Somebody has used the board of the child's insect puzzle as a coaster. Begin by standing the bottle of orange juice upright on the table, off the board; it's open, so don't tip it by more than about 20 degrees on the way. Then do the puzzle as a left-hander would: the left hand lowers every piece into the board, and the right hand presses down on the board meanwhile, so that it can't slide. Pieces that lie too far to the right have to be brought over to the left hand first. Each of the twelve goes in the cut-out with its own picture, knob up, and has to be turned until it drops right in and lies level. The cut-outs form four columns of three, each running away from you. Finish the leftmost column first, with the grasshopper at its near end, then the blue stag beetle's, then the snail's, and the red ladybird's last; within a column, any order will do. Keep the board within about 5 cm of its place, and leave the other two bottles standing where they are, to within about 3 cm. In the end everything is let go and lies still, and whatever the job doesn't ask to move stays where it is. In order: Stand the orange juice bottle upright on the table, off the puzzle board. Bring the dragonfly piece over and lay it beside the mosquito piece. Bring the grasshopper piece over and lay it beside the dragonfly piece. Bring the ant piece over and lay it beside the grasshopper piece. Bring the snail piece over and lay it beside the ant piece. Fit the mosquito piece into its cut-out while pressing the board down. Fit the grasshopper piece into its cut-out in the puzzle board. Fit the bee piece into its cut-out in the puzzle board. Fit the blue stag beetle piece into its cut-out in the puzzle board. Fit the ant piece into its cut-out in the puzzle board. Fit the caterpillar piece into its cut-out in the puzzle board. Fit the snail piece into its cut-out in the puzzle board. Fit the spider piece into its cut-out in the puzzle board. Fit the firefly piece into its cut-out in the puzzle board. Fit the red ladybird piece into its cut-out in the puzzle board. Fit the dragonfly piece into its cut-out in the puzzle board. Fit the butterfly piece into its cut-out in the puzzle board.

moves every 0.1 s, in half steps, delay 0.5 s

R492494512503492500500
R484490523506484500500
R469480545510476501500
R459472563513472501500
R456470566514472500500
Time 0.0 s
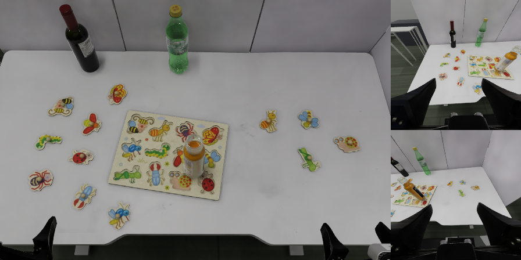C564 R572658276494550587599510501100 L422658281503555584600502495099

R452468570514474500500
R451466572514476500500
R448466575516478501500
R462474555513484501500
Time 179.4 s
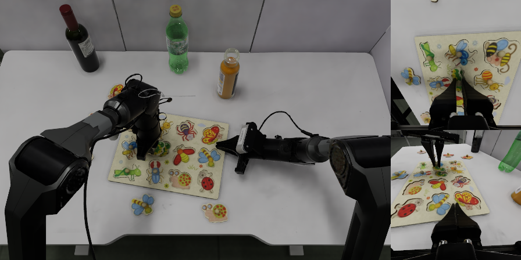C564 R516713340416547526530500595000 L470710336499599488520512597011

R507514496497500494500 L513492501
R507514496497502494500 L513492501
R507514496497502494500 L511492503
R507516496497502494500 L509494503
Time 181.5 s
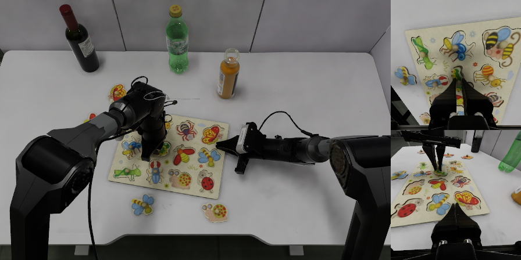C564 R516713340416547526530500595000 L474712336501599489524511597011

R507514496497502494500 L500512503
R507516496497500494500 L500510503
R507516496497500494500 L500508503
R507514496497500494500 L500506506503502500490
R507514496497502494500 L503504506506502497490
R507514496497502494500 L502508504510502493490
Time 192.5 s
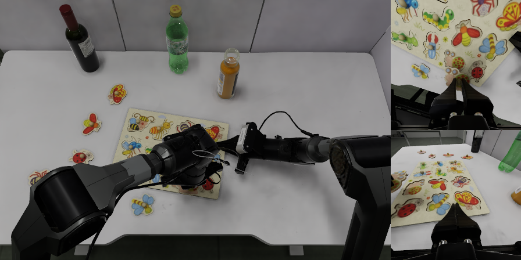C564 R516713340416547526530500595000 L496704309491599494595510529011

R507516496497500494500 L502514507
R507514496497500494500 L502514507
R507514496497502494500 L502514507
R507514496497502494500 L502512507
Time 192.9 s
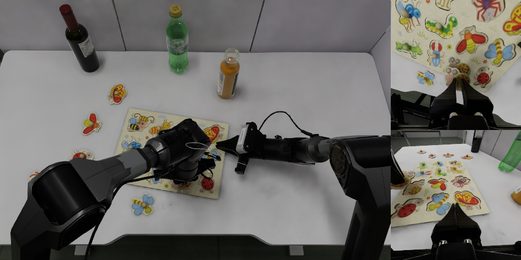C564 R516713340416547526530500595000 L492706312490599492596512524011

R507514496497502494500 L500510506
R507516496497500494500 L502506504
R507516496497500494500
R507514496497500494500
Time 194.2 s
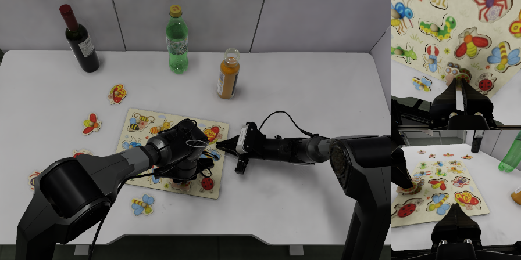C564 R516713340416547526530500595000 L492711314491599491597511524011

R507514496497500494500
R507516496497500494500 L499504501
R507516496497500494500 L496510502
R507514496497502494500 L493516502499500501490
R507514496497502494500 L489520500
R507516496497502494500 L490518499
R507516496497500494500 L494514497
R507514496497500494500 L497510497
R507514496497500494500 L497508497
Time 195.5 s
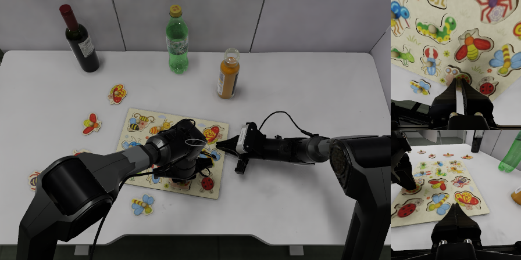C564 R516713340416547526530500595000 L491713315491599491596511524011

R507516496497500494500 L501508501
R507514496497500494500 L501510501
R507514496497502494500 L501508501
R507514496497502494500 L501506501500502503490
R507514496497502494500 L501504501503502500490
R507516496497500494500 L504504504506502494490
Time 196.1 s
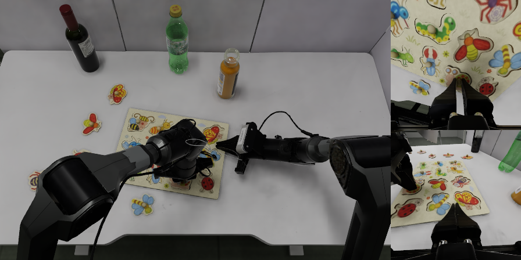C564 R516713340416547526530500595000 L491713315491599491597511524011

R507516496497500494500 L502506504508500491490
R507514496497500494500 L500506503511500488490
R507514496497502494500 L501508501511500488490
R507514496497502494500 L501508501511502488490
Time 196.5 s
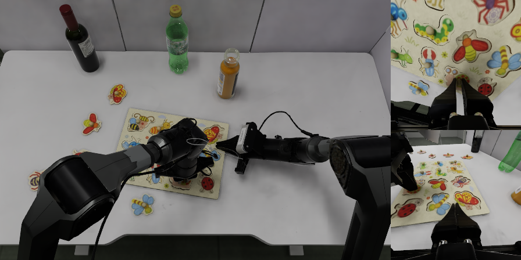C564 R516713340416547526530500595000 L492713316491599491597510524011

R507514496497502494500 L501506501508502491490
R507516496497500494500 L500506503504500496490
R507516496497500494500 L501506501
R507514496497500494500 L500504500
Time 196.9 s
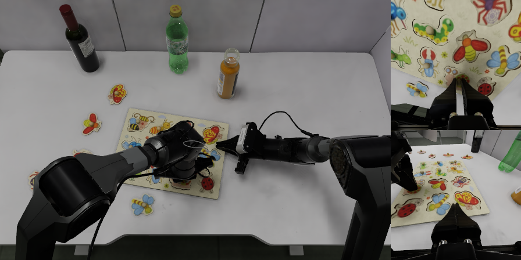C564 R516713340416547526530500595000 L492713316495600494597506524011

R507514496497502494500 L501504501
R507514496497502494500 L501504501
R507514496497502494500 L501504501
R507516496497500494500
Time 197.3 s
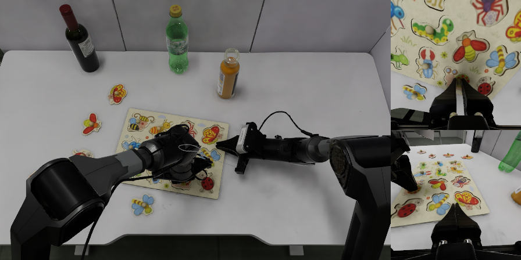C564 R516713340416547526530500595000 L492714316499600498597502524011

R507516496497500494500
R507514496497500494500
R507514496497502494500
R507514496497502494500
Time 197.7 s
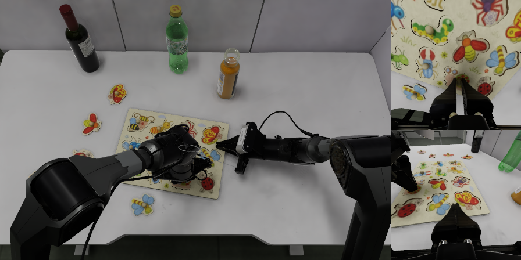C564 R516713340416547526530500595000 L492714316499600498597501524011

R507514496497502494500
R507516496497500494500 L500504500503500500517
R507516496497500494500 L500504500503500500517
R507514496497500494500 L500494500500500500514
R507514496497502494500 L496484496
R507514496497502494500 L494454494
R507514496497502494500 L493426496
R507516496497500494500 L465424497501498501500
R507516496497500494500 L436436497
R507514496497500494500 L419454498504498501500
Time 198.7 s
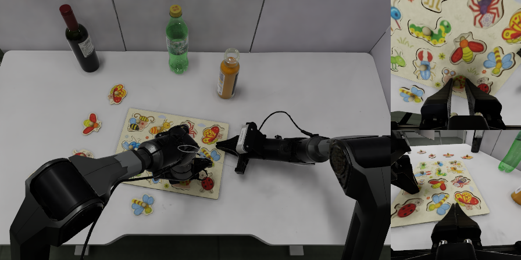C564 R516713340416547526530500595000 L493714316501600500597499524027

R507514496497502494500 L409472497503496503500
R507514496497502494500 L408482498504494501500
R507514496497502494500 L407486502507494501500
R507516496497500494500 L434488503507496501500
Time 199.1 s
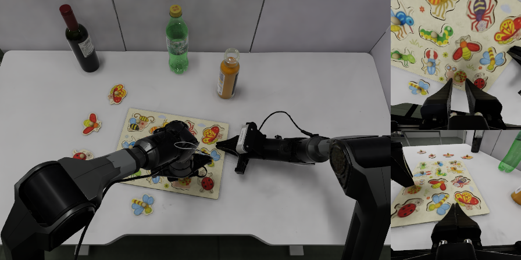C564 R516713340416547526530500595000 L491707316501600500597499525027

R507516496497500494500 L434486503507496501500
R507514496497500494500 L426486502507494501500
R507514496497502494500 L411488501506492503500
R507514496497502494500 L432488502504494501500
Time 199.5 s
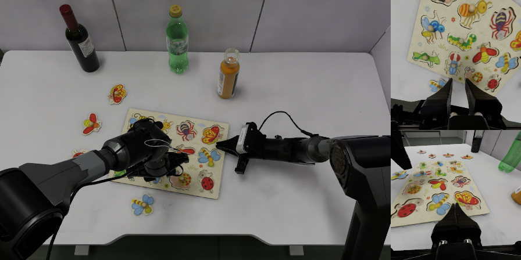C564 R516713340416547526530500595000 L477704315501600501596499528027

R507514496497502494500 L432488502506492503500
R507516496497500494500 L426488502506490503500
R507516496497500494500 L412490502506486503500
R507514496497500494500 L431490500504490504500
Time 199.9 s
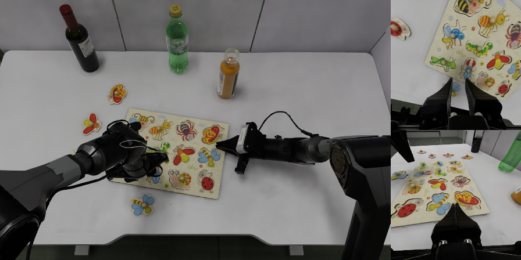C564 R516713340416547526530500595000 L465703316501600504595498532027

R507514496497502494500 L431490500504490504500
R507514496497502494500 L425490500504488504500
R507514496497502494500 L411490501506484506500
R507514496497500494500 L432490499504488504500
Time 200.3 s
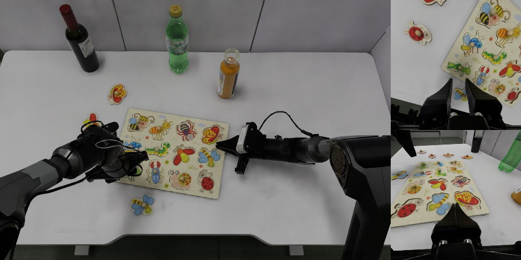C564 R516713340416547526530500595000 L454703316500600506592497538027

R507516496497500494500 L432490499504486504500
R507516496497500494500 L426490499504484504500
R507514496497502494500 L412490499506480506500
R507514496497502494500 L433490497503488506500
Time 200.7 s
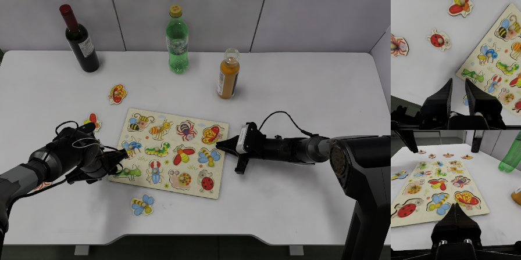C564 R516713340416547526530500595000 L442703317499600508589497546027

R507514496497502494500 L432490499503486506500
R507516496497500494500 L425490498503484506500
R507516496497500494500 L411490498504480507500
R507514496497500494500 L433490497502486507500
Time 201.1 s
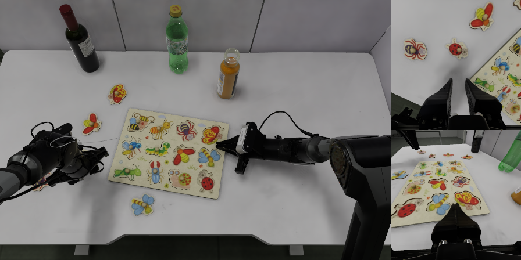C564 R516713340416547526530500595000 L430703317496599511584497555027

R507514496497502494500 L436494497502488507500
R507514496497502494500 L439498497502488507500
R507514496497502494500 L438500499500488506500
R507516496497500494500 L446504496500490506500
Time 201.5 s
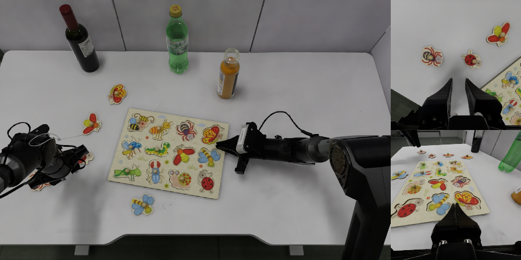C564 R516713340416547526530500595000 L418703317493599512578498563027

R507516496497500494500 L456504494499492504500
R507514496497500494500 L467502497499496504500
R507514496497502494500 L477508495
R507514496497502494500 L483510495496498502500
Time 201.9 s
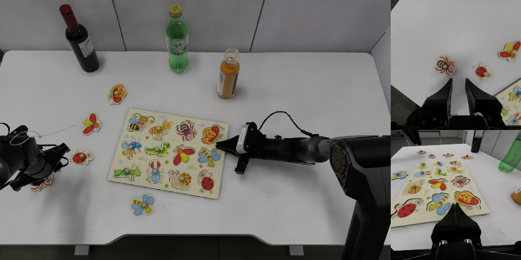C564 R516713340416547526530500595000 L408703318489599514572498570027

R507514496497502494500 L486512495
R507516496497500494500 L484512493
R507516496497500494500 L486512495497498503500
R507514496497500494500 L487514493
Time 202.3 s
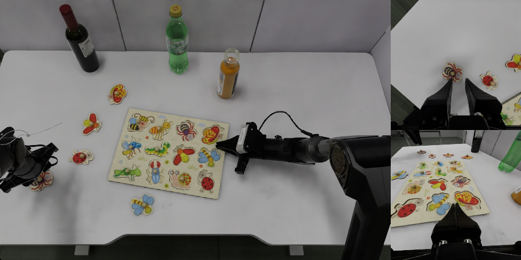C564 R516713340416547526530500595000 L401704318487598514568498573027

R507514496497502494500 L490510493
R507514496497502494500 L493504493
R507514496497502494500 L496500493
R507516496497500494500 L497498492
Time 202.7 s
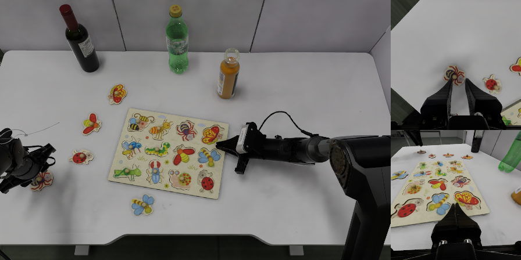C564 R516713340416547526530500595000 L399706318487598514567498574027

R507516496497500494500 L497498492
R507516496497500494500 L497500492
R507514496497502494500 L498498493
R507514496497502494500 L498500493
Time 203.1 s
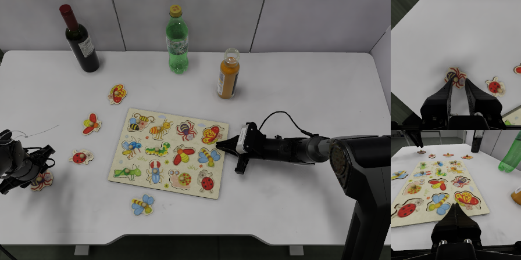C564 R516713340416547526530500595000 L398708318486598514567499574027

R507516496497502494500 L500500494
R507516496497500494500
R507514496497500494500
R507514496497500494500
R507514496497502494500
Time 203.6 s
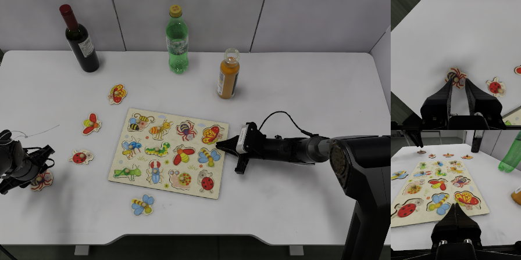C564 R516713340416547526530500595000 L397708318486598514567499574027

R507514496497502494500
R507514496497502494500 L499514499
R507516496497500494500 L497528494500498500500
R507516496497500494500 L497538494
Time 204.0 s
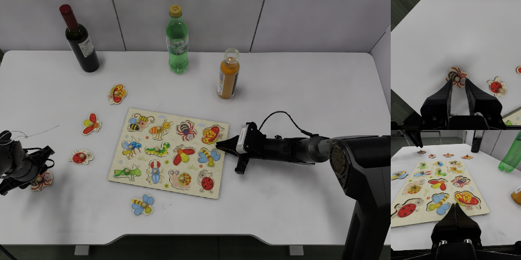C564 R516713340416547526530500595000 L397708317486598513567500574027

R507514496497500494500 L499540499
R507514496497502494500 L499530504
R507514496497502494500 L500522506
R507514496497502494500 L500512506
R507516496497500494500 L502508504
R507516496497500494500 L500506503
R507514496497500494500 L501506501
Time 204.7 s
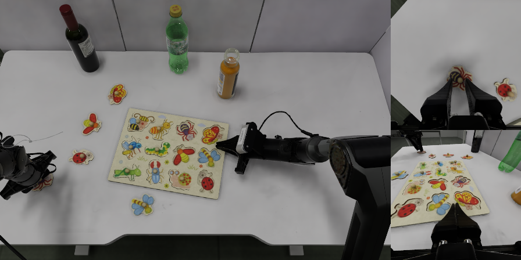C564 R516713340416547526530500595000 L397713316485598511566501575027

R507514496497502494500 L501506501500500500492
R507514496497502494500 L501504501500500500492
R507514496497502494500 L501504501500500500476
R507516496497500494500 L501506499499502499480
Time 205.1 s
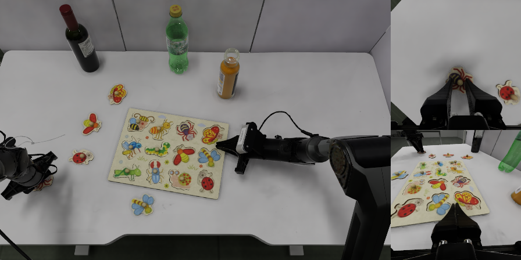C564 R516713340416547526530500595000 L397714316485598512566501575027

R507516496497500494500 L501490496497502500490
R507514496497500494500 L503472497497502500490
R507514496497502494500 L511444500497506500490
R507514496497502494500 L519416507500510500490
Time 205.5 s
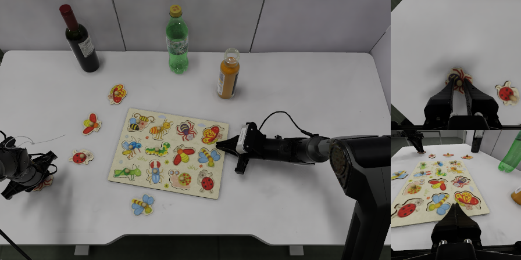C564 R516713340416547526530500595000 L397714317485598513566500575016

R507514496497502494500 L543420524501524499490
R507514496497500494500 L566440532503536497490
R507516496497500494500 L582464536500544497490
R507516496497500494500 L587474539503546497490
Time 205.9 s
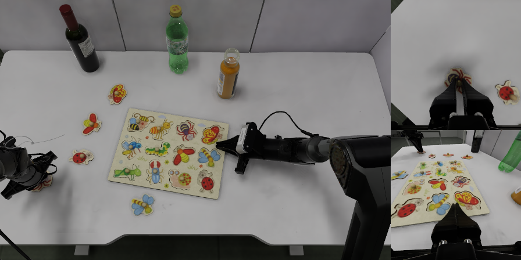C564 R516713340416547526530500595000 L397714316485598512567502574011

R507514496497502494500 L589478540503546497490
R507514496497502494500 L589482540501546499490
R507514496497502494500 L562486528501532499490
R507516496497500494500 L563488527500530497490
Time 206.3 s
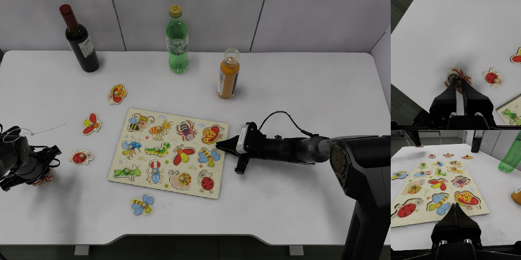C564 R516713340416547526530500595000 L403705318487599511576503564011

R507516496497500494500 L571490529500534497490
R507514496497500494500 L561488525500528497490
R507514496497502494500 L567488528500530497490
R507514496497502494500 L574488529500532497490
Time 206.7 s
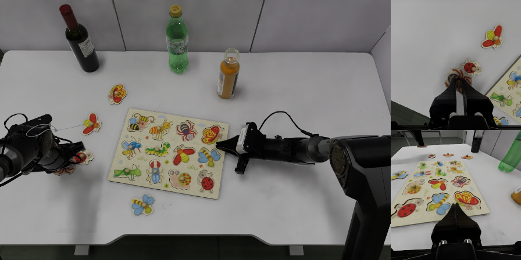C564 R516713340416547526530500595000 L417703324490599514591503542011

R507516496497502494500 L566488527500528497490
R507516496497500494500 L570488528500530497490
R507516496497500494500 L577486529499532499490
R507514496497500494500 L573486528499530499490
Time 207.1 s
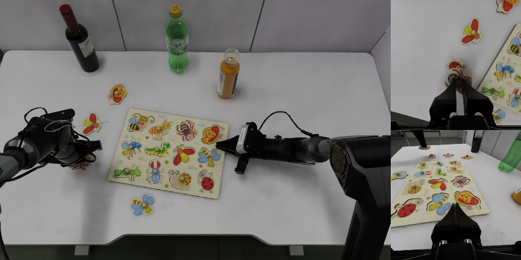C564 R516713340416547526530500595000 L426703327493599514596503526011

R507514496497502494500 L577486529500530497490
R507514496497502494500 L581486531500532497490
R507514496497502494500 L580486529500530497490
R507516496497500494500 L584484528498530496490
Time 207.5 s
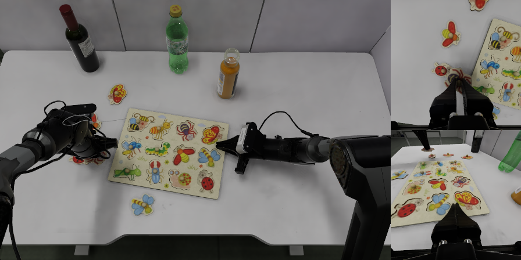C564 R516713340416547526530500595000 L436703331495599514599503510011

R507516496497500494500 L586484529497530497490
R507514496497500494500 L588484529497530497490
R507514496497502494500 L591484529497530497490
R507514496497502494500 L593482530498530496490
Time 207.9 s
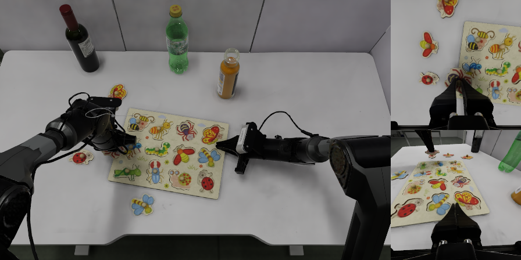C564 R516713340416547526530500595000 L448703336497599513600504492011

R507514496497502494500 L593482530498530496490
R507516496497500494500 L594482529500530497490
R507516496497500494500 L593484527499530499490
R507514496497500494500 L590484525497528497490
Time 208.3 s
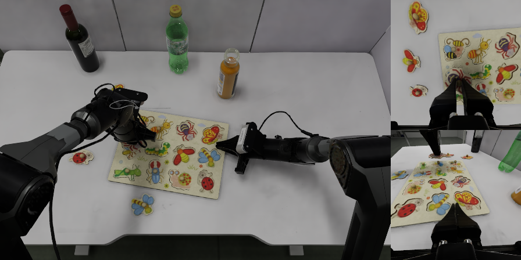C564 R516713340416547526530500595000 L461704340499599511597503475011

R507514496497502494500 L565484515498520496490
R507514496497502494500 L554492513498514496490
R507514496497502494500 L548498513498512496490
R507516496497500494500 L548502513498512496490
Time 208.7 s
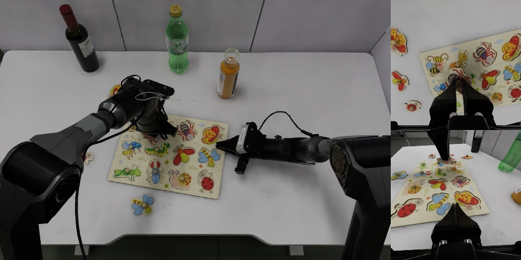C564 R516713340416547526530500595000 L474704346501600510592503460011

R507516496497500494500 L545500507498512496490
R507514496497500494500 L535492503500510497490
R507514496497502494500 L528492502501506496490
R507514496497502494500 L524492501
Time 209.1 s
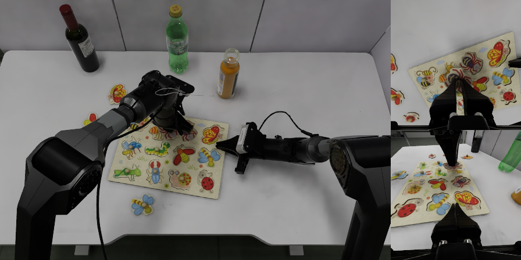C564 R516713340416547526530500595000 L484705349501600508587503450011

R507514496497502494500 L521496501
R507516496497500494500 L521494501
R507516496497500494500 L520494502
R507514496497500494500 L523492505503502494490
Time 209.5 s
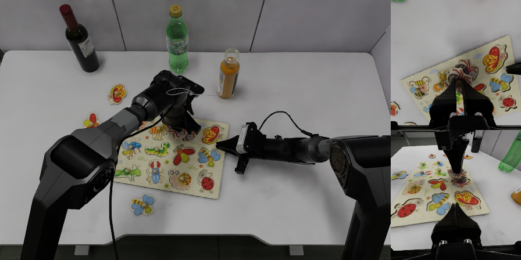C564 R516713340416547526530500595000 L489709351501600507584502446011

R507514496497502494500 L523490505504500493490
R507514496497502494500 L520486505504500493490
R507514496497502494500 L518486504503500494490
R507516496497500494500 L517486502503500494490
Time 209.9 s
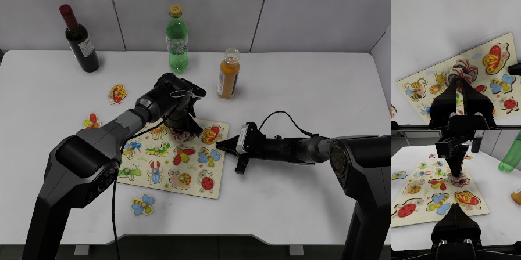C564 R516713340416547526530500595000 L490711350500600505584503445011

R507516496497500494500 L517486502503500494490
R507514496497500494500 L516486501
R507514496497502494500 L513486501
R507514496497502494500 L509488503
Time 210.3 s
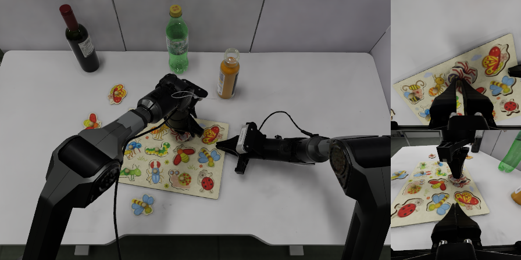C564 R516713340416547526530500595000 L491712350501600506583502445011

R507514496497502494500 L506490503
R507516496497500494500 L504490504
R507516496497500494500 L502492504
R507514496497500494500 L500494503
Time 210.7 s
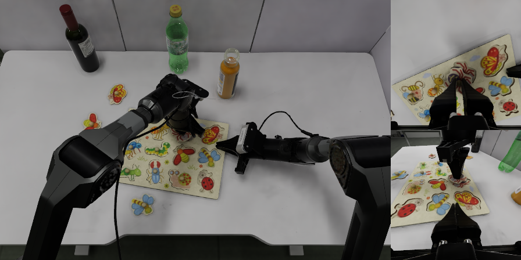C564 R516713340416547526530500595000 L492712350501600506583502445011

R507514496497502494500 L500496500
R507514496497502494500 L500496500
R507514496497502494500
R507516496497500494500
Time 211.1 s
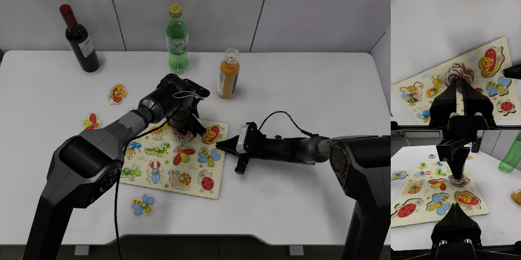C564 R516713340416547526530500595000 L493711350503600506583501445011

R507516496497500494500
R507514496497500494500
R507514496497502494500
R507514496497502494500 L501506499
R507514496497502494500 L506512497
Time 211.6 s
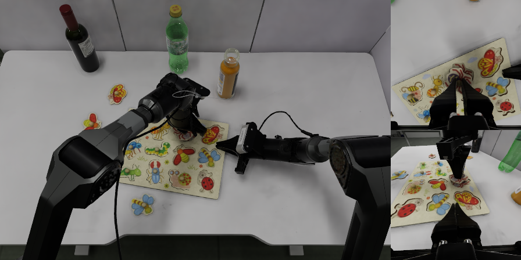C564 R516713340416547526530500595000 L493711351503600507583501445011

R507516496497500494500 L507518496
R507516496497500494500 L508524494497500503490
R507514496497500494500 L504526496
R507514496497502494500 L501526499
R507514496497502494500 L499522499
R507514496497502494500 L499518499
R507516496497500494500 L497516497
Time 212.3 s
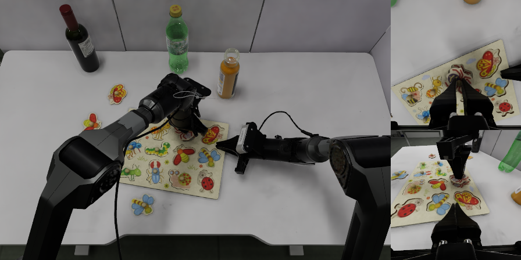C564 R516713340416547526530500595000 L494710351504600508583501445011

R507516496497500494500 L497516500
R507514496497500494500 L497516500
R507514496497502494500 L499518499
R507514496497502494500 L497518497
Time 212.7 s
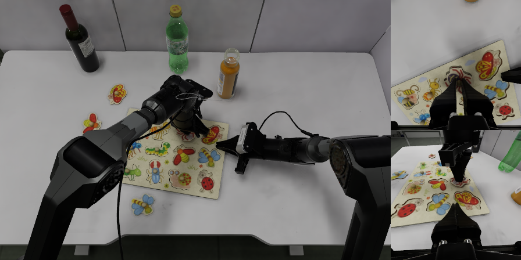C564 R516713340416547526530500595000 L495712351504600507583501445011

R507514496497502494500 L497518497
R507514496497500494500 L497514500
R507516496497500494500 L499510501
R507516496497500494500 L500506503501500499490
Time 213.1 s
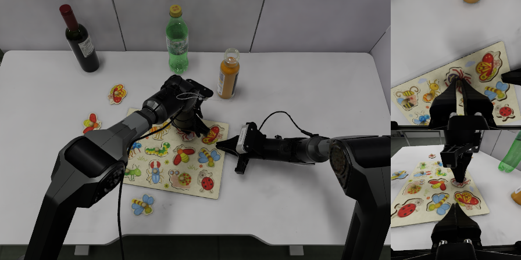C564 R516713340416547526530500595000 L495713351504600507584501445011

R507514496497502494500 L502504504507502496490
R507514496497502494500 L502506504510502493490
R507514496497502494500 L502508504512500490490
R507516496497500494500 L500508503514500491490
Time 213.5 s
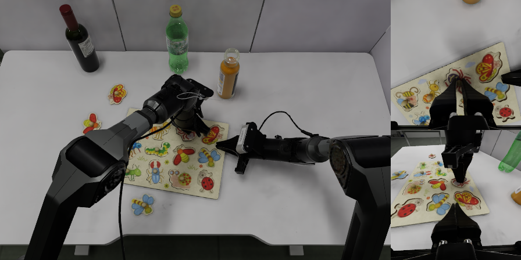C564 R516713340416547526530500595000 L495713352504600507584501445011

R507516496497500494500 L500510503514500491490
R507514496497500494500 L500508503510502493490
R507514496497502494500 L500506503506502497490
R507514496497502494500 L500506503
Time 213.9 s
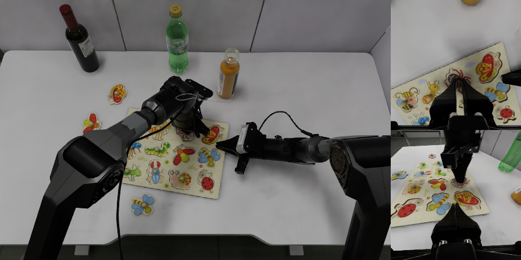C564 R516713340416547526530500595000 L495713352506599510584501445011

R507514496497502494500 L500506503
R507516496497500494500 L500506503
R507516496497500494500 L500504503
R507514496497500494500 L500504503
